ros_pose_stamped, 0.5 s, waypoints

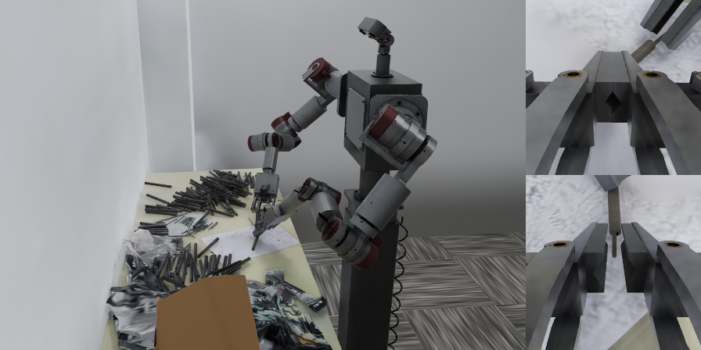R 340 -36 22, 21 68 -70, 96 -29 1, 10. L 356 29 28, 37 -61 -70, -86 -51 -1, 0. Camera 516 1714 856, -10 -93 -34, -99 11 0
right_pose: {position: {x: 0.3400, y: -0.0358, z: 0.0223}, orientation: {x: -0.739, y: -0.551, z: -0.314, w: 0.228}}
right_gripper: {position: 0.0102}
left_pose: {position: {x: 0.3560, y: 0.0291, z: 0.0280}, orientation: {x: 0.801, y: -0.455, z: 0.340, w: 0.190}}
left_gripper: {position: 0.0000}

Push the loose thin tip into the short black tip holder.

right_pose: {position: {x: 0.3361, y: -0.0456, z: 0.0216}, orientation: {x: -0.739, y: -0.551, z: -0.314, w: 0.227}}
right_gripper: {position: 0.0090}
left_pose: {position: {x: 0.3560, y: 0.0304, z: 0.0261}, orientation: {x: 0.804, y: -0.454, z: 0.335, w: 0.188}}
